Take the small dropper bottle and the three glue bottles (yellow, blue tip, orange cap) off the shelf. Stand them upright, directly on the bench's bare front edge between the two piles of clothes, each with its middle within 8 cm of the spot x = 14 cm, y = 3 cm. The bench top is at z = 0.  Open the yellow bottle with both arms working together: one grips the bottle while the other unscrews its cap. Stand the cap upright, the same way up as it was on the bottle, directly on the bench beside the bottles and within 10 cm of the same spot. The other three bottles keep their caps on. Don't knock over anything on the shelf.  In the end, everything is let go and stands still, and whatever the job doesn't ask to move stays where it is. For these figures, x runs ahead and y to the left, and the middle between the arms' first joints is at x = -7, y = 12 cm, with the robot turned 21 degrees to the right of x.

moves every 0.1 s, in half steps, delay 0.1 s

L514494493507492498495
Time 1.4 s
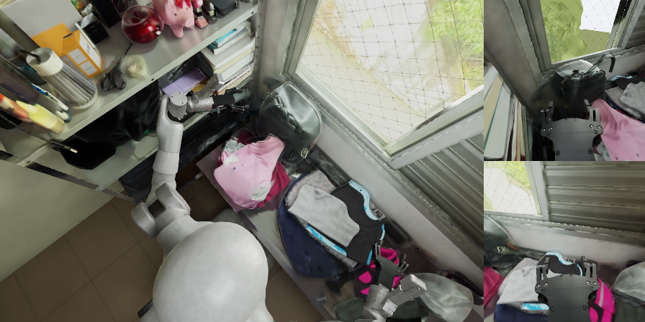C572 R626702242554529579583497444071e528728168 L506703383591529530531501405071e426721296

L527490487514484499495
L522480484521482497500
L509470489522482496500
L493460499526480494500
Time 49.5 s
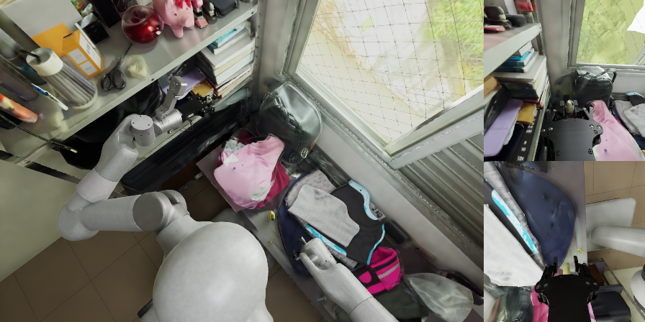C572 R563756238501600500416500445036e592644181 L476682367570534563568493427022e379679269

L532558475498514499490
L535556469500514497490
L532556469500514497490
L531554464501514498490e504512490
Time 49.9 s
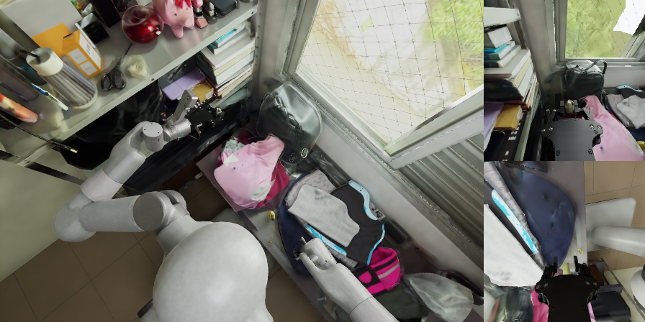C572 R563756238501600500416500445036e592644181 L485694361578533553559492419022e379679268

L528554461501512498490e504514490
L528546461500512497490
L529546457500512497490
L526546454501512498490
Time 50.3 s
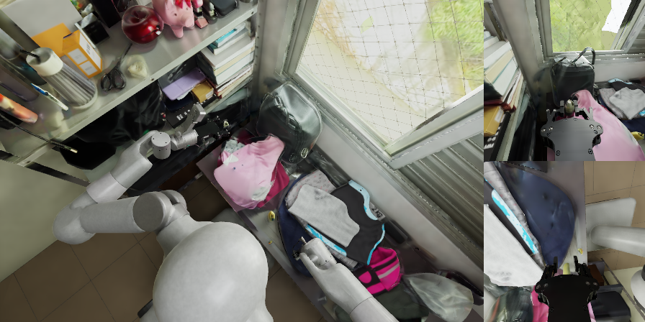C572 R563756238501600500416500445036e592644181 L491705353583532546551492414022e379680267

L526546451500512497490
L525544450500512497490e504510490
L525544447501512498490e505512488
L522538453503510497490
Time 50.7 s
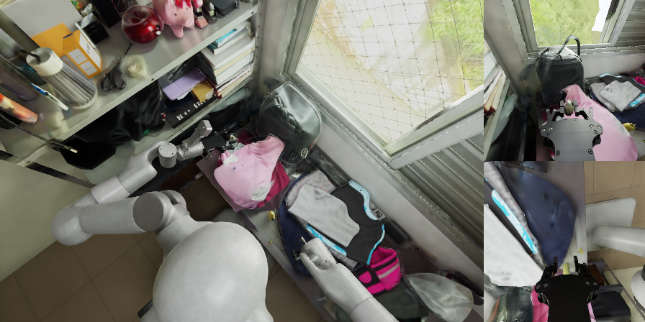C572 R563756238501600500416500445036e592644181 L496713343587531539543492410022e380680266

L523536449500510497490
L522536445500508497490
L522534445501508498490
L521532442501508498490
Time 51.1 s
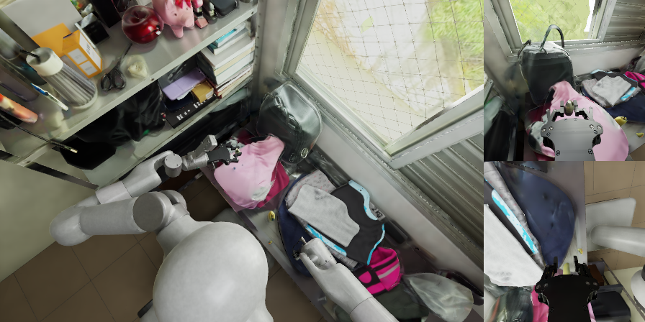C572 R563756238501600500416500445036e592644181 L501721332590529533536493407022e380681265

L521528439501510498490
L520528438500510497490e504510483
L518526439500508497490e506512478
L518524439500506497490
